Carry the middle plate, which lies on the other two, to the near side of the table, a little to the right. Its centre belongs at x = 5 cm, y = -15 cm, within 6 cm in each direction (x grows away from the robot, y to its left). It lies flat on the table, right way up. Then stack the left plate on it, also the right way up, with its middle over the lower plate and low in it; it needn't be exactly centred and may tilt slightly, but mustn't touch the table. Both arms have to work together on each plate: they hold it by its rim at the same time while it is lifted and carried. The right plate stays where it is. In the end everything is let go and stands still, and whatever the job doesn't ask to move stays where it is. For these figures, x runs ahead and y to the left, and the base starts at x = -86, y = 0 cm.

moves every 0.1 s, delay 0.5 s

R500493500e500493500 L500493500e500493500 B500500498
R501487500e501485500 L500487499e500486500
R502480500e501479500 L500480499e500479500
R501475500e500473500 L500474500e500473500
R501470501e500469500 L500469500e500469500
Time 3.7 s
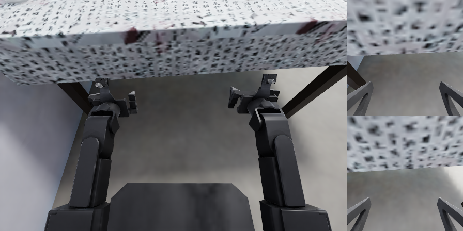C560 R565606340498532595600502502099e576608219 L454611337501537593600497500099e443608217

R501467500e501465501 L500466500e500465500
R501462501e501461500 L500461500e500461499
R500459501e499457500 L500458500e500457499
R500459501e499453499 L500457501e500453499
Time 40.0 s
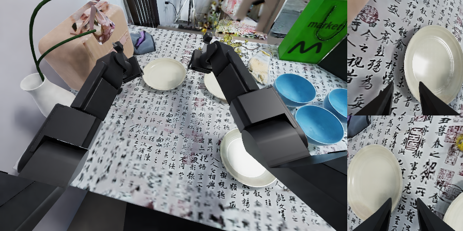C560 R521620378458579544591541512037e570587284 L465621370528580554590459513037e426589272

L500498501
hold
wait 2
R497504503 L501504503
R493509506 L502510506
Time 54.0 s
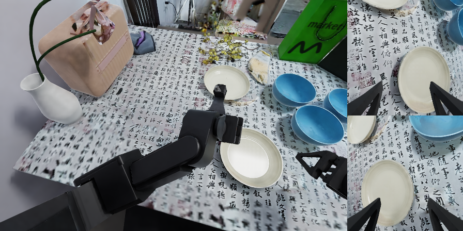C560 R593607276487579560583542463069e605577171 L541606300553579532584459463070e454601262

L500500498
hold
hold
hold
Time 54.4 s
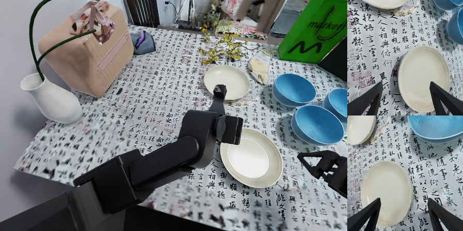C560 R593606276488579560583541463069e605577171 L541606300553579532583459463070e454601262

hold
hold
hold
hold
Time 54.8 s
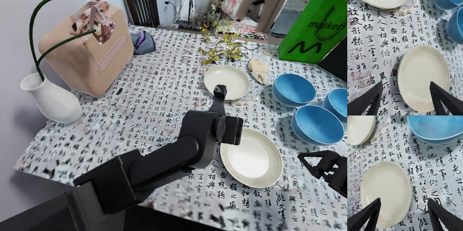C560 R593606276488579560583541463069e605577171 L541606300553579532583459462070e453601262

hold
hold
hold
hold
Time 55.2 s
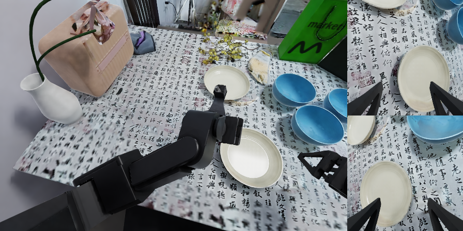C560 R593606276488579560583541463069e605577171 L541606300553579532583459462070e453601262

hold
hold
hold
hold
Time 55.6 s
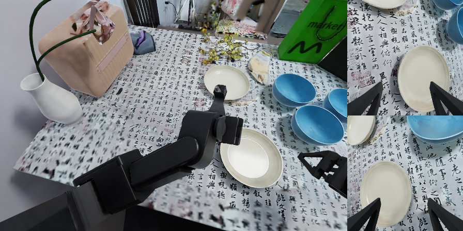C560 R593606276488579560583541463069e605577171 L541606300553579532583459462070e453601262

done
